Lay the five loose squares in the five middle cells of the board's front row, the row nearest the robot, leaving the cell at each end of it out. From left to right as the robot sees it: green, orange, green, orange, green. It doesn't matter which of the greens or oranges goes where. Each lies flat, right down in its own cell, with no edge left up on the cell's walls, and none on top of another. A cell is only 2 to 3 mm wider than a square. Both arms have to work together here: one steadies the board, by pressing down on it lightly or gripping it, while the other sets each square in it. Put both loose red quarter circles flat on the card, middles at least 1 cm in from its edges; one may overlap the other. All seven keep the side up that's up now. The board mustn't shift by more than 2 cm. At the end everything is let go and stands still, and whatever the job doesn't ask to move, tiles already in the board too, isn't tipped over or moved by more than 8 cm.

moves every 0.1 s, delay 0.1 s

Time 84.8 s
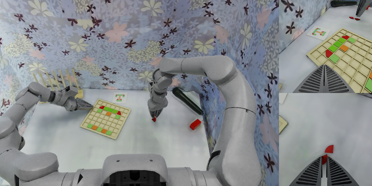C549 R525744417498600507594500533012e576619363 L433747433567570526537500407000e388646336

R499497499
R498497499
R498497499
R498497499
R498497500
R499498500
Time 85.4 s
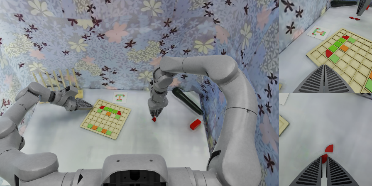C549 R525743416498600507594500533012e577618363 L433747433567570526537500407000e388646336

hold
hold
R500500500500500500521
R500500500500500500521
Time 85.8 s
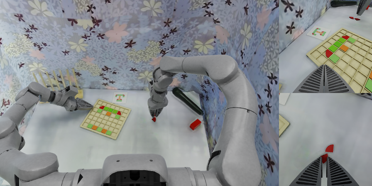C549 R525743416498600507594500533020e576618363 L433747433567570526537500407000e388646336

R500500500500500500513
hold
hold
hold
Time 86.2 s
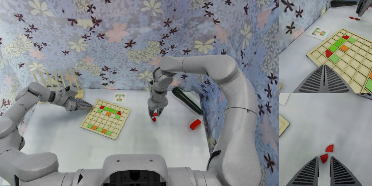C549 R525743416498600507594500533032e576618363 L433747433567570526537500407000e388646336

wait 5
R499506500
R499512501
R499515500
R499515501
R499513501
R499511501
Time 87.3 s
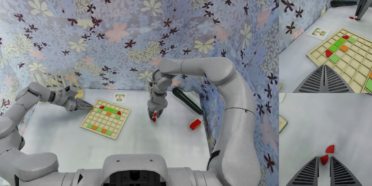C549 R524748416497600506595500533032e576621363 L433747433567570526537500407000e388646336

R500508501
R500507501
R500506501
R500505501
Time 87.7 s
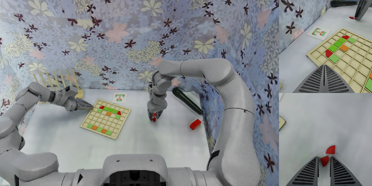C549 R524749416497600506595500533032e575622363 L433747433567570526537500407000e388646336

R500504501
R500503501
R501502500501500500481
R501502500500500500481
